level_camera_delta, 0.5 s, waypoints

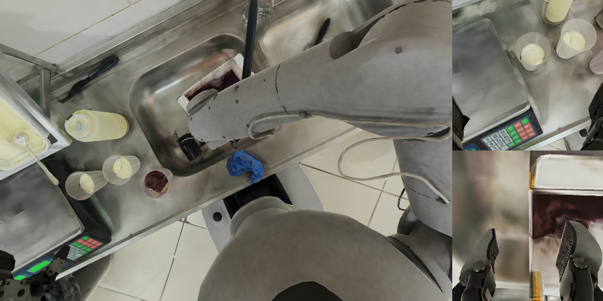R -19 727 28, 2 100 1, -57 0 82, 62. L -401 499 -241, -6 61 79, 100 -1 8, 121. Camera 889, 0 100 -8, 100 0 0

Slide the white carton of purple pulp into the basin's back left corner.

R501531502500500500464
